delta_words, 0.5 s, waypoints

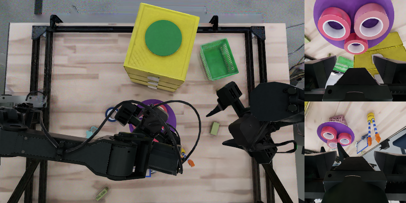R 180 434 -35, -53 80 -29, 50 1 -87, 78. L 18 527 -10, 31 86 41, -82 2 58, 78. Camera 699, 2 100 8, 100 -2 0

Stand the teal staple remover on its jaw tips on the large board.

R open 1 L left 5 up 5 near 6 tipaway 0 open 1
